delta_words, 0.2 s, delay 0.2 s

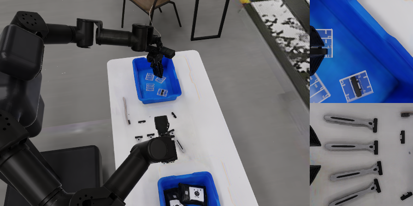R 26 1041 497, -6 92 38, 99 -1 17, 29. L 23 1108 1016, 19 97 -13, -58 0 -82, 12. Camera 1163, 0 81 59, 100 0 0

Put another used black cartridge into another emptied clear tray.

R right 0 tipaway 0 open 1 L right 4 down 3 away 11 ccw 2 close 12
